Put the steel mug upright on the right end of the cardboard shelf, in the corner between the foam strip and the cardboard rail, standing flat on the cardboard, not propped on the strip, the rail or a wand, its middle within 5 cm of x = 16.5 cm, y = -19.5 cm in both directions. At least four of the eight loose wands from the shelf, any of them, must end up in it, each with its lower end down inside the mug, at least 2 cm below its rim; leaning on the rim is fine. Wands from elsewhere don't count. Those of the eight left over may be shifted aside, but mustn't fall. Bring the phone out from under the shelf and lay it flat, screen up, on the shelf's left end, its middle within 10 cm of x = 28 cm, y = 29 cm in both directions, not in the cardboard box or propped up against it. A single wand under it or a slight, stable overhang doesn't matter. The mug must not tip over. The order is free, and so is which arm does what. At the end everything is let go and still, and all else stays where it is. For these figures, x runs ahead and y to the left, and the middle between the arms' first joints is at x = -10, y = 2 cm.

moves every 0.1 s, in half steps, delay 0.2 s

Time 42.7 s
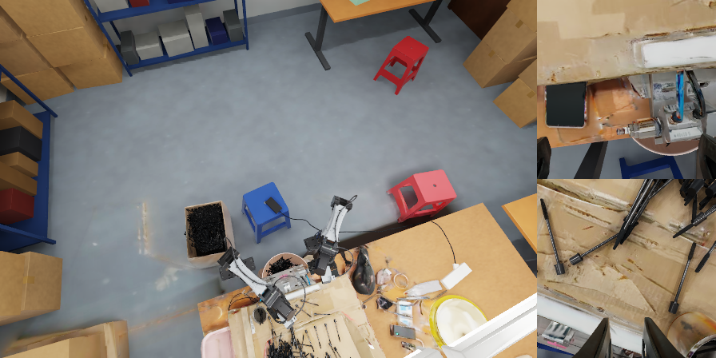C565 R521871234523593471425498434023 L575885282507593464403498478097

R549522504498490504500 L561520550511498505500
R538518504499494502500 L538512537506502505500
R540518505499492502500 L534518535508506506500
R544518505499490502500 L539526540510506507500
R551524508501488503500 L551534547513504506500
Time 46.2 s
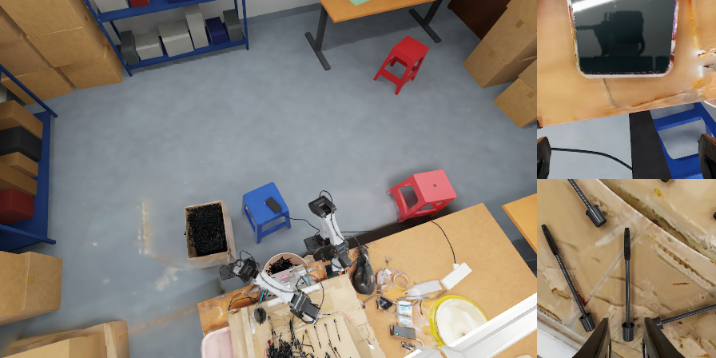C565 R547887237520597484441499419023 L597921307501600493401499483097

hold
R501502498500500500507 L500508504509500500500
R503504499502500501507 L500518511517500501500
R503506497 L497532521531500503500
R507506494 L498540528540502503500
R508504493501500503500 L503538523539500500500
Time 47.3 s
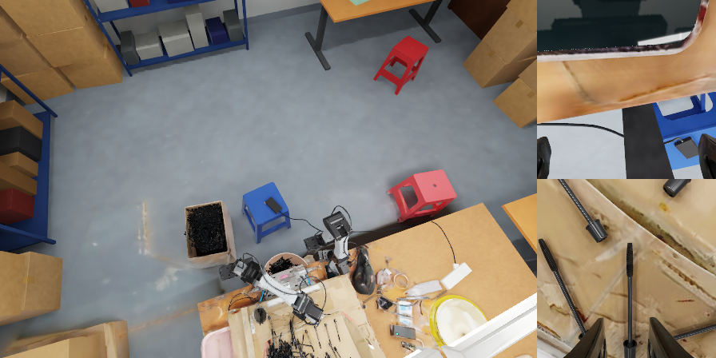C565 R550889236518597485442498419029 L594931313491597521401495484097

R508512488506502507500 L519498467500500491500
R505514489506502505500 L518498464498500490500
R504514491505502504500 L519496463498500490500
R501512494 L516496464500500491500
R500510496 L517496462499498493500
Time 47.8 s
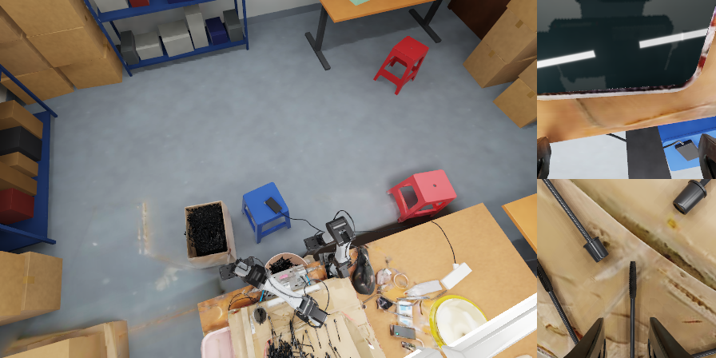C565 R553893234514598487442498419029 L595932309492597522401495484097

R500510496504500502500 L516496464499498493500
R498508495 L516496464499498493500
R497508497 L515496463499500493500
R497508497 L515496463499500493500
R497510497 L513496462499500493500
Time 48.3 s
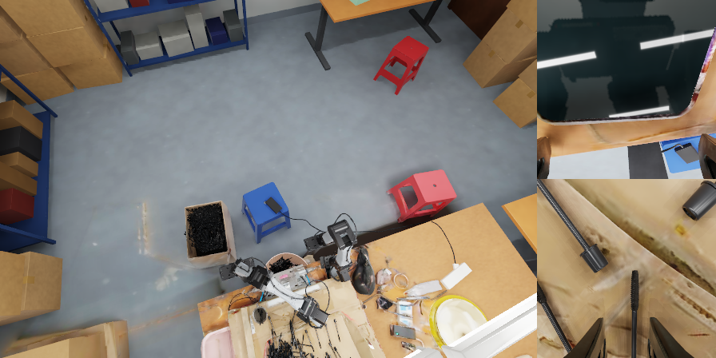C565 R554895234513598488443497418029 L597932305493597522401496484097

R495512498 L512498464499500493500
R492514499 L514498465499500493500
R491516500505502504500 L511498470498498495500
R488518501505502504500 L512498468498498495500
R488518501505502504500 L512500468499500493500
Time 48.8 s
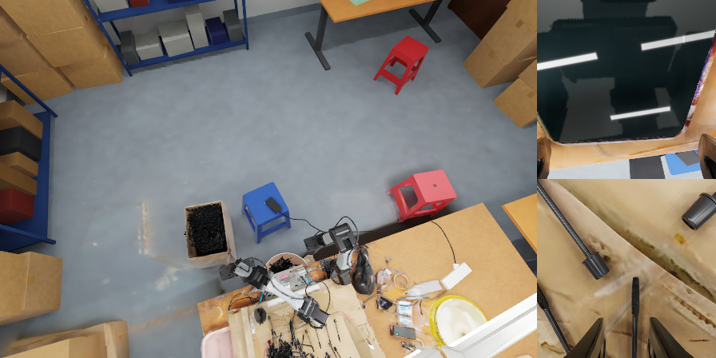C565 R555895233514598487443498418029 L597933301493597522401497484097

R488516501 L512500468499500493500
R488514501 L510500478499500493500
R488514501505502502500 L507498484
R488516501505502502500 L507498485
R488516501505502504500 L508498486
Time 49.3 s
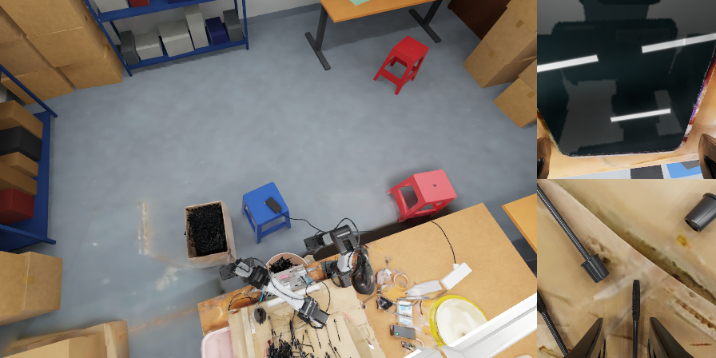C565 R555896233514598487443498418029 L598933298494598521401497484097

R488514501505502504500 L508498486
R489510500 L508498486
R492504499 L508498488
R494502499 L507498494
L506498496
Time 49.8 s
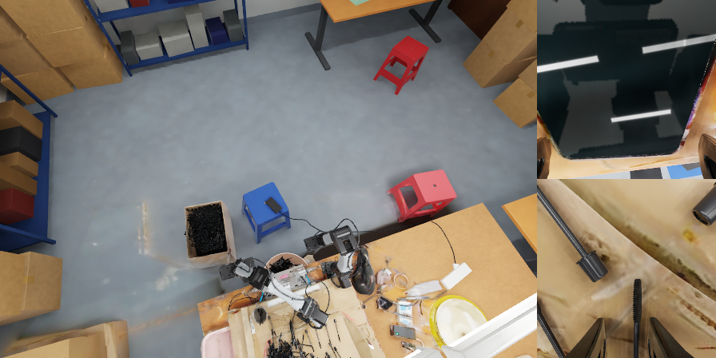C565 R554897233513599489442498418029 L598933297494598521401498484097

hold
hold
hold
hold
hold
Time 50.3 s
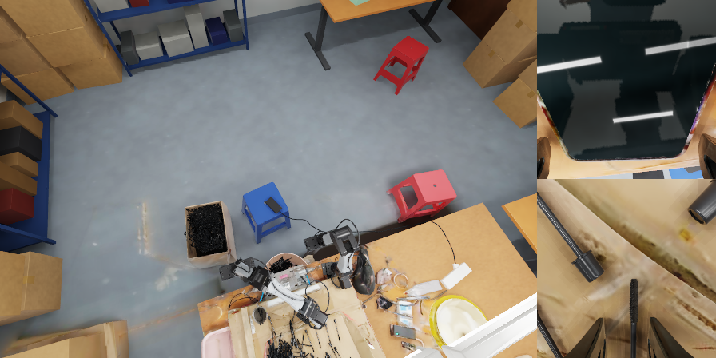C565 R554898233513599489442498418029 L599933296496598521401499484097

R498500499500500500470 L498500499499500502460
R500500500500500500470 L498500499499500502460
R500500500500500500491 L498500499500500500460
L498500499499500502460
L498500499499500502460
hold
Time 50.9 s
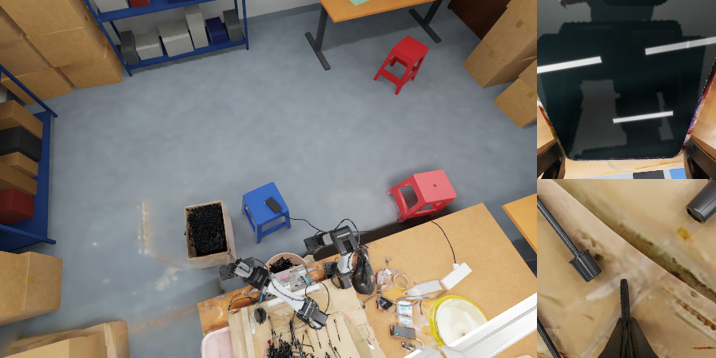C565 R554898233512599489442498418003 L599933296496598521401500484077

R500484500499500497497 L491496511
R502468501498500495497 L483492523500502500490
R494446499492502490497 L471492549500506500490
R488426497488502483497 L461492572500506500490
R487414494483502479497 L461496577
R477406487476502470497 L473494574
R465410484472504465497 L484492574
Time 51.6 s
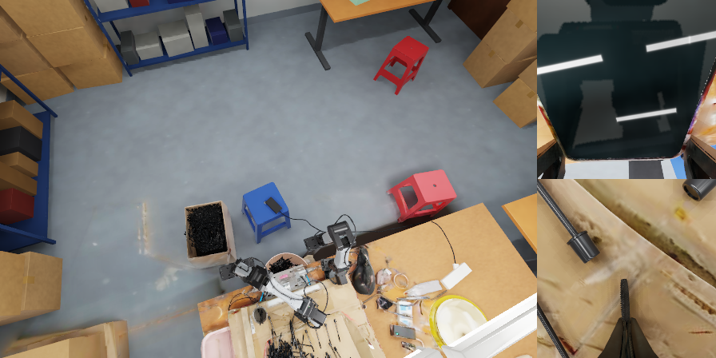C565 R551895234513599489442498419003 L595932303498598520401500488077

R449416486471504467497 L503476567502494501490
R448416485469504466497 L518464557502492501490
R454424486472502470497 L539456540499490502490
R457432487475502473497 L557452530498492499490
R464440488476502476497 L566448519496496498490
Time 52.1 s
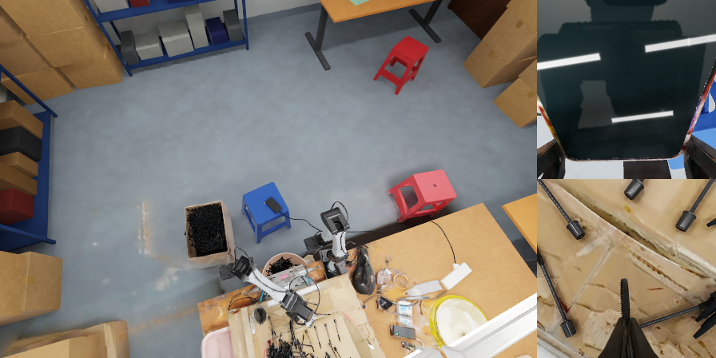C565 R544885233531592477439500420003 L594928314496598521401499483077

R466444489477502479497 L576444506494496495490
R467442490477502479497 L577444509495496496490
R467440490476502476497 L576442510497494497490
R475448491480502482497 L557456510
R475448493480502482497 L547450504501498498490
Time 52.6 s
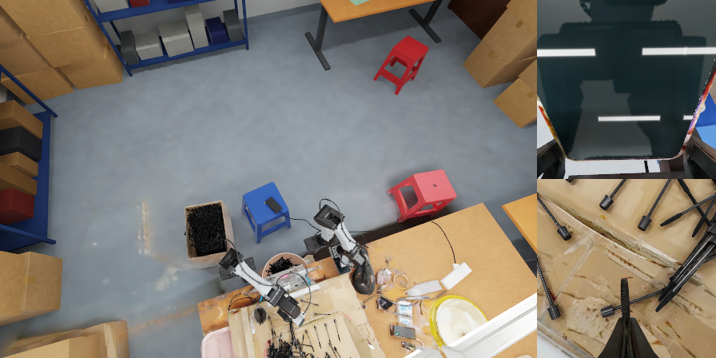C565 R535877231544583464437499422003 L607916319492598519405499467078

R474448490479500479497 L539440500502494501490
R467444491478502477497 L549428494501490498490
R478450495482500481497 L538448493499492497490
R477450496484498482497 L511452481499498497490
R473452497482498481497 L485446471500504500490
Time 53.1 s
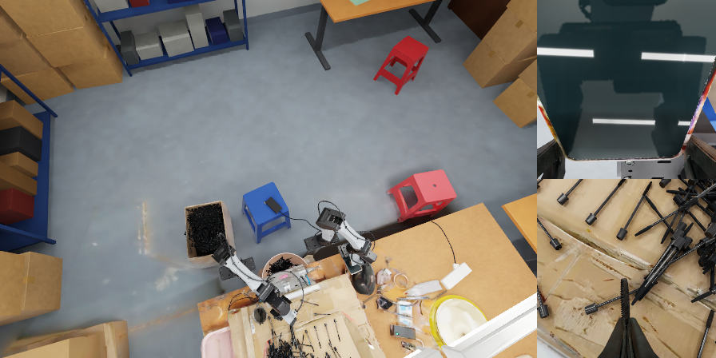C565 R529871229551573455435498424003 L617905319491598519407499462078

R465446495479500478497 L479434455499506497490
R477450498480498480497 L490448460495500496490
R469454497482498481497 L480462452494498495490
R458458496484498482497 L465470442495500498490
R447454496480498480497 L453470428494504499490
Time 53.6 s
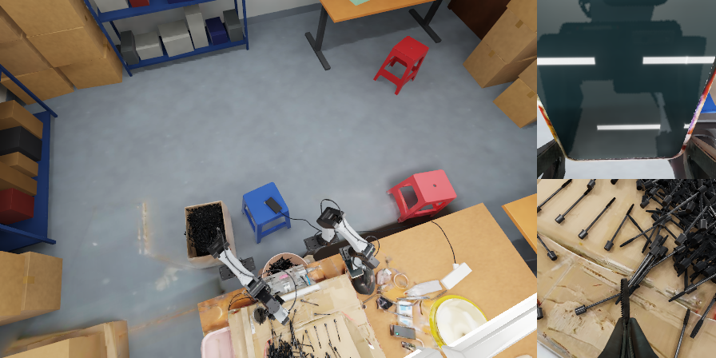C565 R523866228556565449434499425003 L615895314492597522405499468078

R467454500482496481497 L464478444496498500490
R466462502484494486497 L465488442495494502490
R458470501488494488497 L463494435497494503490
R445470499487496490497 L458494422496496505490
R463472505487492490497 L466494439496492505490
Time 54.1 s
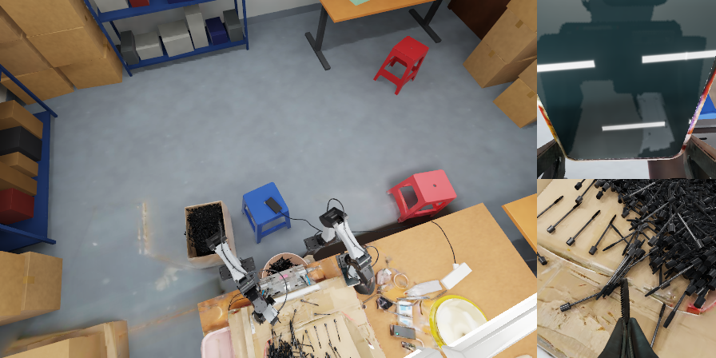C565 R512863226560556443432500427003 L608892301495597522403501475078

R465482508488490492497 L475496434494488504490
R462494507490490493497 L480498423492486503490
R452496505490492493497 L477500410493488506490
R470492508492490494497 L481498434493488506490
R492510514491488496497 L485504445493488506490
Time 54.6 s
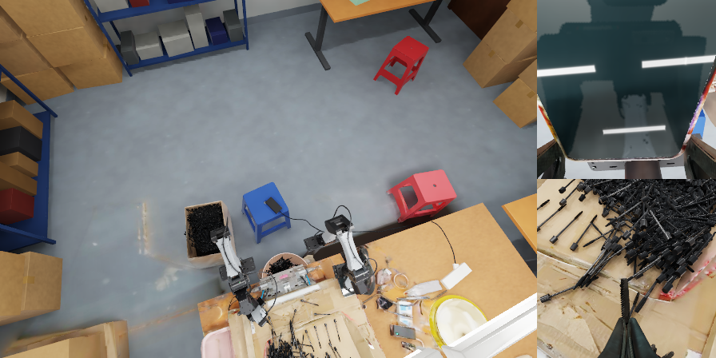C565 R500863224561552440430501429003 L603892287494597522403499475078

R505526518491488496497 L490506449493488506490
R502534514490492498497 L488508449493490506490
R501518507490496498497 L490504458493492506490
R500510504490496498497 L492506470494494504490
R501504503490498498497 L494508475494496504490
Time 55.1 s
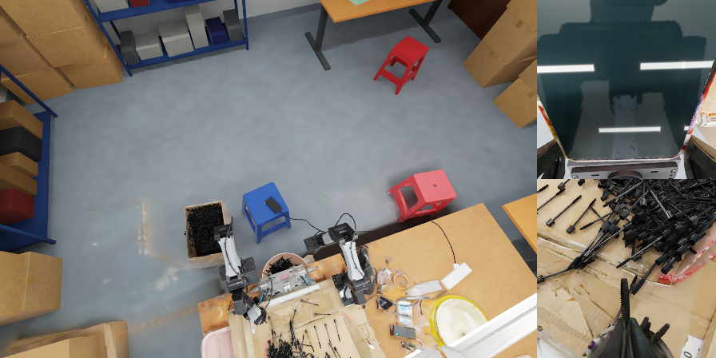C565 R497871226564551443432502426003 L601895277491597521405497470078

R503504503490498498497 L496510480497496503490
R504500502490498498497 L495508482
R502492501490498498497 L495502487
R502490501490498498497 L495504487
R502490501490498498497 L498506486495498502490
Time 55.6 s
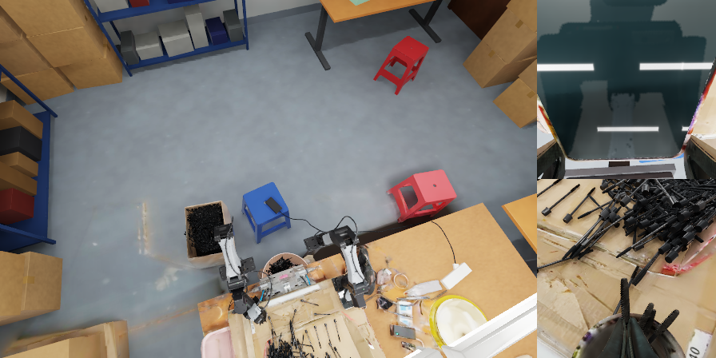C565 R497876226564551443433502426003 L601897274490597520405497469078

R502492501490498498497 L498512486
R502492501490498498497 L496514489
R503486499490498498497 L494510495
R503482499490498498497 L493506501
R503480497490498498497 L492504503
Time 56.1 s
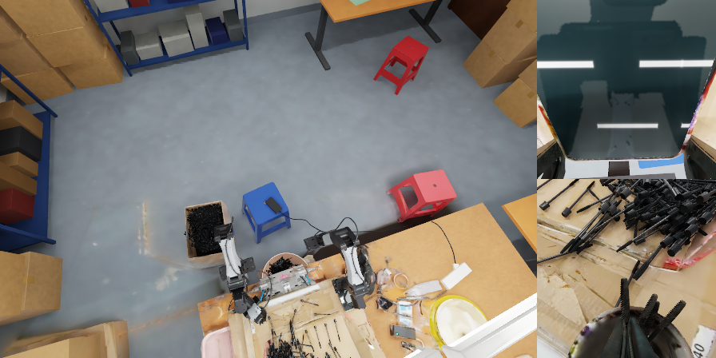C565 R497878227564551443433502426003 L602899271491598518405497469077

R503480497490498498497 L492504503
R503480497490498498497 L492504503
R503480499490498498497 L492504503
R503484499493498497497 L492504503
R502488501 L494504504
R500496500 L496502505
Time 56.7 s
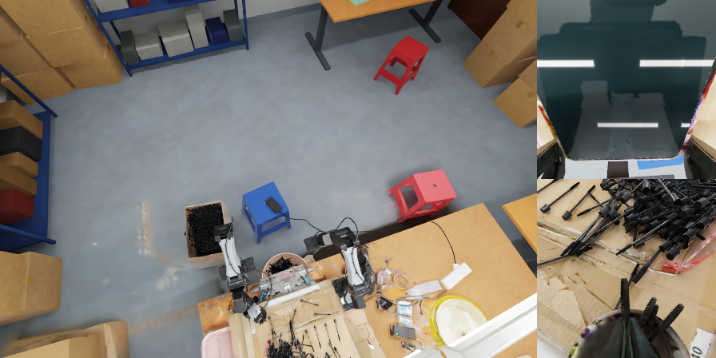C565 R497877227565550442433501426003 L602899271490598517405496469078

L496502505
L496502505
L498502505
L498502505
L498502504
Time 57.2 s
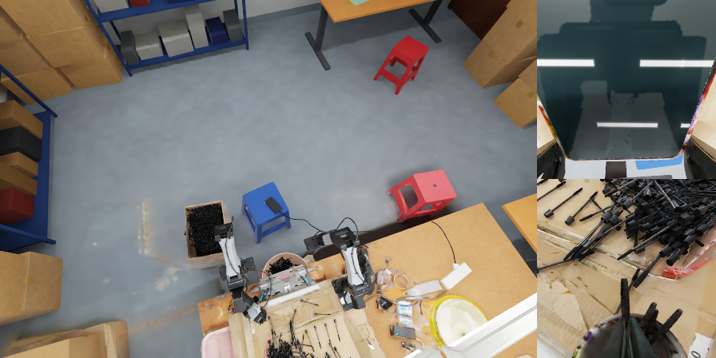C565 R497876227566548442433500425003 L601899271490598517405495468078

hold
hold
hold
R500496500500500500521 L499500502501500503521
R500494500500500500521 L499500502501500503521
R493472506503500503514 L499482502500500500518
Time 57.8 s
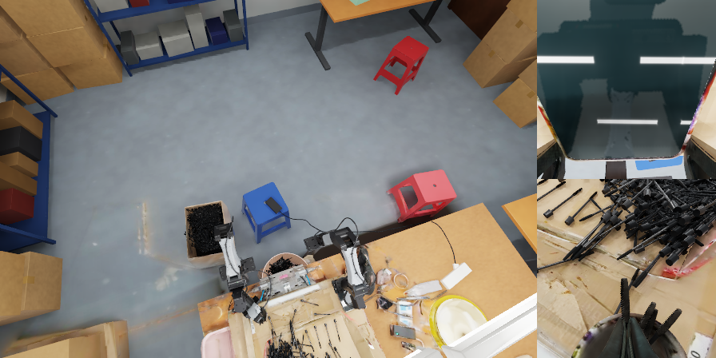C565 R497876227566548441433500425003 L601900271490598517405495468078

R489452510506500507500 L504462500
R482410511505500513500 L504434500490502493500
R478378510503498517500 L509408489473502486500
R474384508505498522500 L509404491459502479500
R473404506507498527500 L508412493453502477500
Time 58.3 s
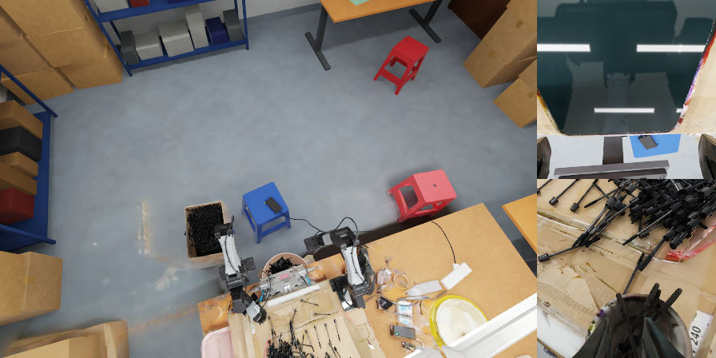C565 R494871231562558448433505426023 L599896274487597521406494467097

R475438502507500527500 L507430503456500476500
R477454496505502524500 L505448513462498476500
R484468493499502517500 L508462512472496479500
R491478491497502512500 L512470508479496479500
R494486493497500507500 L514478504484496482500
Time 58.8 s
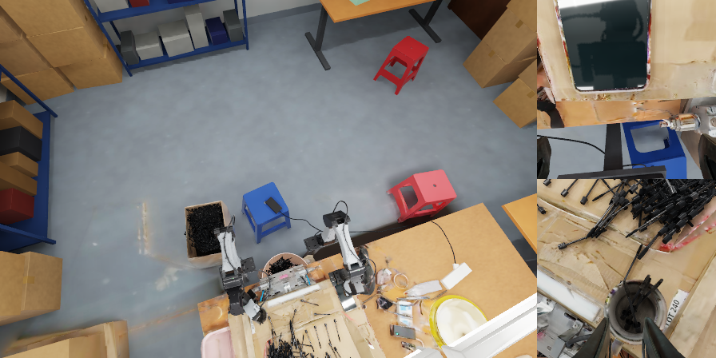C565 R490857235555570455434503425023 L598882276496600493405494471097

R495488496498500505500 L514484502490496484500
R497486497 L516486498492496488500
R497486497 L517488497494496489500
R497490497 L517490497496496489500
R499496497 L517490497496496489500
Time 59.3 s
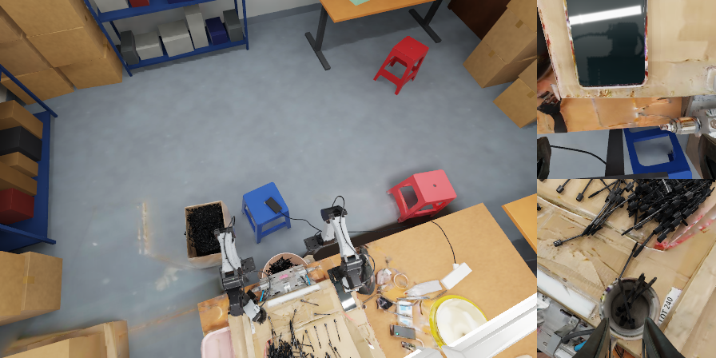C565 R489855234552572454434501425023 L597880277500599486404496471097

L517490497496496489500
L512490497495496491500
L510490498496498494500
L505494498
L502496496
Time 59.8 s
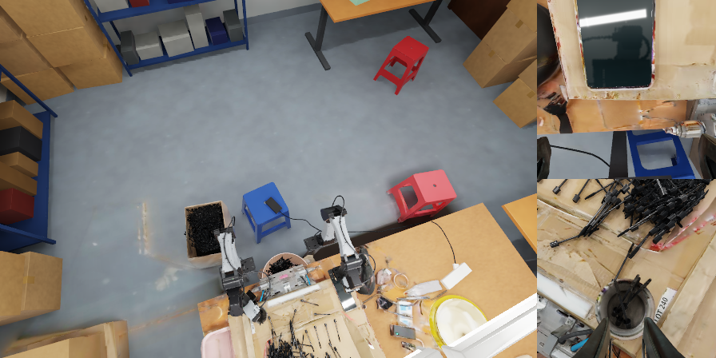C565 R489855234551572453433499425023 L599879277503599485405498470097

L502496496
L499496497
L499496497
L500496496
L499496497
L499496497
L499496497
L499496497
L499496497
L499496497
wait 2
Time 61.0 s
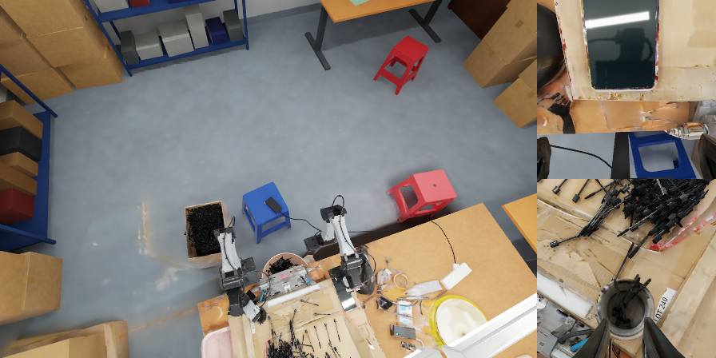C565 R489855234551572454433499425023 L599879277505599484405500470097

hold
hold
hold
hold
hold
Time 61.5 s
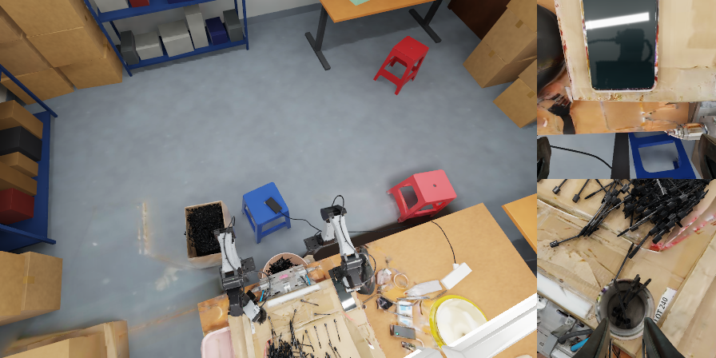C565 R489855234551572454433499425023 L599878276505599484405500470097

hold
hold
hold
hold
hold
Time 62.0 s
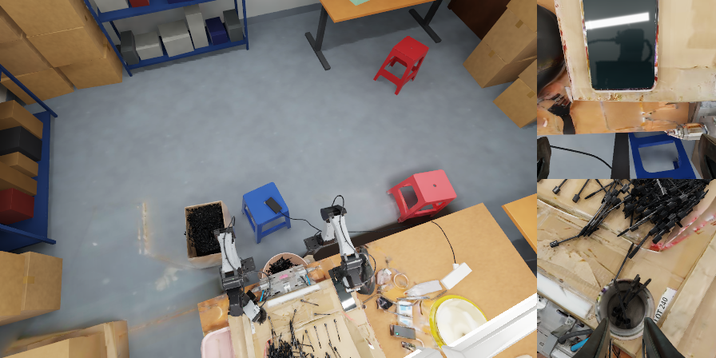C565 R489855234551572454433499425023 L599878276505599484405500470097

done
